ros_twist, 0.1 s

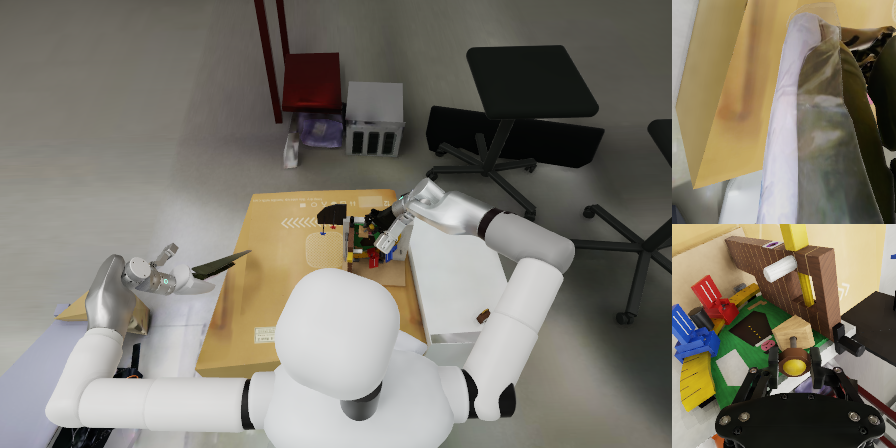R 533 -89 213, 19 51 -84, 35 76 54, 27. L 384 417 113, 19 -48 -86, 19 -84 51, 70. Camera -160 33 1250, 56 -1 -83, -4 -100 -1

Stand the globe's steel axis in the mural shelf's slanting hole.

right_twist: {linear: {x: 0.001, y: 0.005, z: -0.010}, angular: {x: 0.00, y: 0.00, z: 0.00}}
right_gripper: {position: 0.000}
left_twist: {linear: {x: 0.000, y: 0.000, z: 0.000}, angular: {x: 0.00, y: 0.00, z: 0.00}}
left_gripper: {position: 0.070}
